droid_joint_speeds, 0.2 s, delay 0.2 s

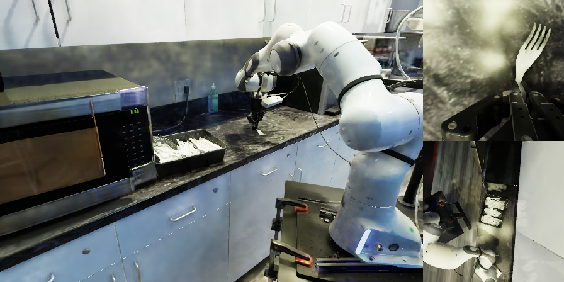R joints -47 54 -20 -74 20 127 -42, 365 -663 19, 3 -3 -100, 51 86 -1, 7. Camera 231 620 502, 26 -88 -40, -96 -28 -1

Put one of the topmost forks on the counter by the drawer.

[0.01, -0.03, 0.00, -0.06, 0.02, 0.06, -0.01, 0.77]
